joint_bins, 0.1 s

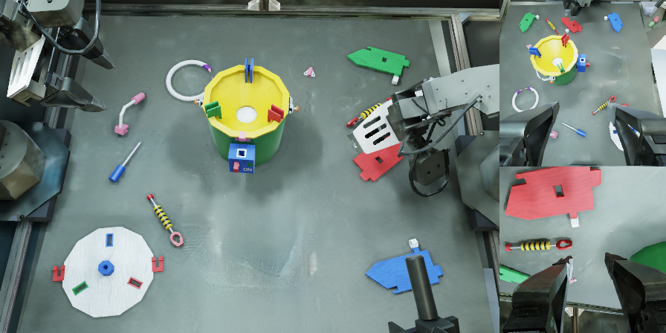R joints 1 -15 48 -23 47 -107, 63 -189 93, 27 20 -94, -55 83 1, 33. L joints 1 -46 32 -1 63 0, 4 217 308, 0 -64 -77, -100 0 0, 62. Camera -374 3 836, 44 2 -90, 3 -100 -1

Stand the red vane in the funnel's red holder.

127 128 133 126 121 124 130 128 128 128 128 128 128 254
